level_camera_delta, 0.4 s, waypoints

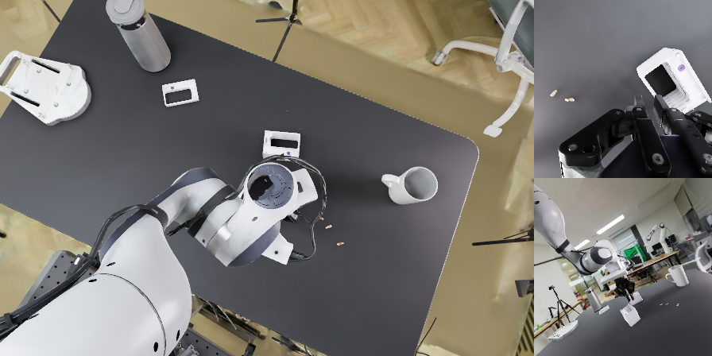R 8 850 95, 1 100 1, -92 0 40, 19. Camera 964, 0 98 20, 100 0 0

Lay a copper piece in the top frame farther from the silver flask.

R561510497499562501501
